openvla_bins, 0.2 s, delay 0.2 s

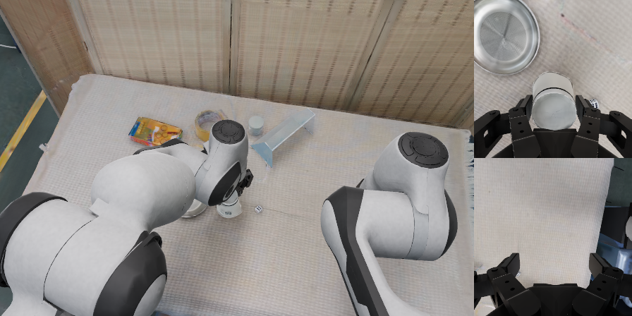R 258 147 844, -1 49 87, -8 87 -49, 85. L -24 105 1105, -2 49 87, 90 -37 23, 53. Camera 1116, 2 -49 -87

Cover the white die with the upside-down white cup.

128 128 128 128 128 128 255 140 129 129 128 128 128 160
